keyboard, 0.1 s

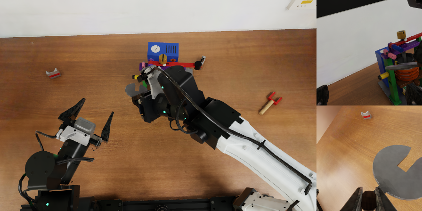R -55 520 227, -72 57 39, 68 47 57, 15. L -161 509 193, 38 1 92, 90 24 -37, 82. Camera 787, 1 93 37, 100 -1 0

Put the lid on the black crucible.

R> d9 f9 s4 i3 l2 x15
